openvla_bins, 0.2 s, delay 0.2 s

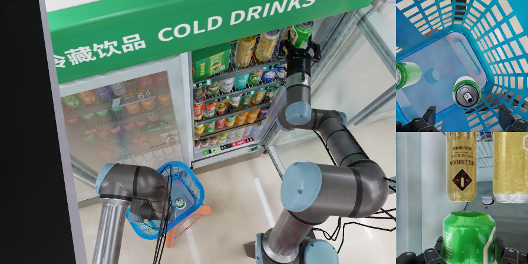R 347 -335 1065, 11 -93 34, -99 -11 4, 67. L -275 364 1747, 0 33 94, -99 11 -3, 87. Camera 1302, 0 -34 -94

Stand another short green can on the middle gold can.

128 128 128 128 128 128 132 128 128 128 128 128 128 254
